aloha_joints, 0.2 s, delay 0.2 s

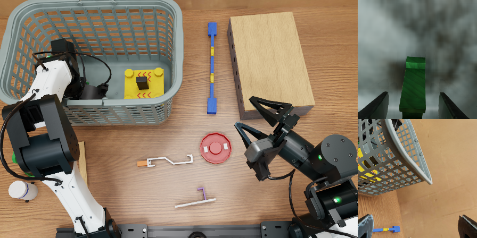R joints 16 37 24 9 -31 -66, 245 -91 291, 68 73 -6, 37 -26 89, 76. L joints 13 123 87 -50 -14 107, 394 383 35, 1 25 -97, -100 3 0, 44. Camera 21 35 895, 34 3 -94, -2 -100 -4
[0.231, 2.138, 1.520, -0.874, -0.248, 1.860, 0.46, 0.281, 0.639, 0.419, 0.151, -0.548, -1.148, 0.81]

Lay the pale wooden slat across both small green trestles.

[0.203, 2.074, 1.642, -1.028, -0.239, 1.812, 0.47, 0.281, 0.639, 0.419, 0.151, -0.548, -1.148, 0.81]
